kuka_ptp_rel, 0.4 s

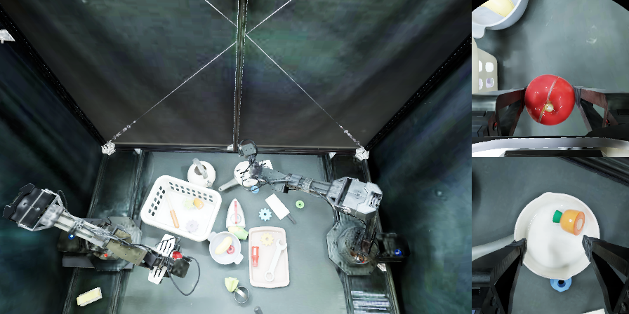R joints -30 21 9 -27 38 55, 298 -54 68, 44 21 -87, 41 -91 -1, 60. L joints -21 -20 52 15 40 -13, -64 208 90, 2 -36 -93, -95 29 -14, 49. Camera -167 15 1137, 45 -1 -89, 1 -100 2

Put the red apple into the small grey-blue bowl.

L: PTP_REL {A1 10.71, A2 14.85, A3 -20.75, A4 -10.00, A5 6.91, A6 25.84}
L: GRIP(38.4)
